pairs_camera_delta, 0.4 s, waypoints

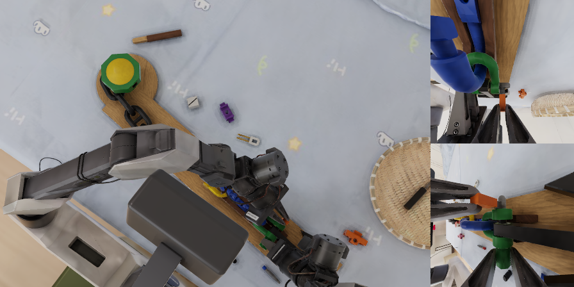R 123 238 1105, -50 -29 82, 57 60 56, 20. L 156 174 1081, 59 61 53, 63 -76 18, 9. Camera 1190, 0 -18 -98

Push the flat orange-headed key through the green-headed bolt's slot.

R: rotation rx=-0.1 ry=+0.2 rz=+0.0 grip=-20 | L: position x=-1 y=+1 z=+5 rotation rx=-0.1 ry=+0.0 rz=+0.1 grip=-9
